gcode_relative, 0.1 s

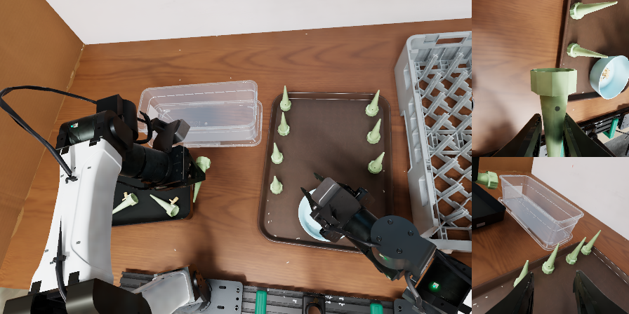R 213 8 189, 69 68 -24, 72 -63 28, 30. L 225 235 185, 13 -45 -88, 6 -89 46, 15. Camera 40 24 754, 37 22 -91, 10 -98 -19

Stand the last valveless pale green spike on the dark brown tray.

T1 G91 G1 X-2.8 Y10.5 Z6.5 A1.1 B-2.3 C1.5 S30.2
T2 G91 G1 X1.9 Y-21.1 Z3.3 A-1.7 B4.5 C5.4 S10.7
